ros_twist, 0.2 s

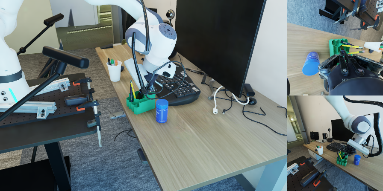R 570 -190 110, -14 43 -89, -23 86 45, 11. Camera 335 -1006 599, 24 82 -52, 96 -28 0

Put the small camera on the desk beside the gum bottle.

twist: {linear: {x: 0.003, y: -0.077, z: 0.167}, angular: {x: 0.01, y: 0.00, z: 0.01}}
gripper: {position: 0.000}
